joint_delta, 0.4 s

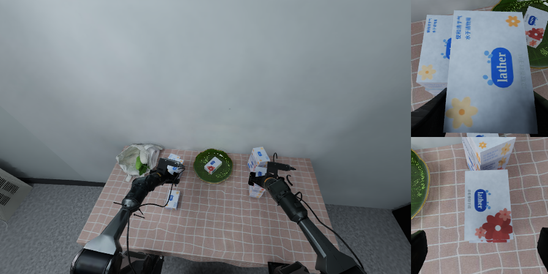R joints 22 77 -61 -23 48 42, 342 -219 228, 58 -6 -82, -13 -99 -3, 99. L joints -5 77 -52 -24 29 26, 352 218 209, 62 -22 -75, -30 -95 4, 60. Camera -43 29 962, 65 4 -76, 7 -100 1

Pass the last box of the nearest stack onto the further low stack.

R495511510493501495501 L505500496504488501459
